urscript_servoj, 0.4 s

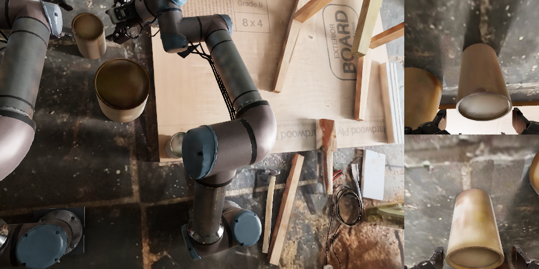R joints 102 -50 71 -121 -51 -74, 696 146 157, 0 64 -77, -100 0 0, 87. L joints 89 -58 81 -114 -129 90, 685 259 176, 0 -64 -77, 100 0 0, 88. Camera 185 97 1118, 14 -27 -95, -3 -96 27
servoj([1.7760, -0.8672, 1.2415, -2.1091, -0.8972, -1.2966]) # right
rq_move(1) # right
servoj([1.5529, -1.0200, 1.4171, -1.9812, -2.2575, 1.5671]) # left
rq_move(0) # left

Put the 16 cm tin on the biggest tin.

servoj([1.7755, -0.8686, 1.2419, -2.1088, -0.8970, -1.2967]) # right
rq_move(0) # right
servoj([1.5613, -0.9834, 1.3963, -1.9941, -2.2575, 1.5697]) # left
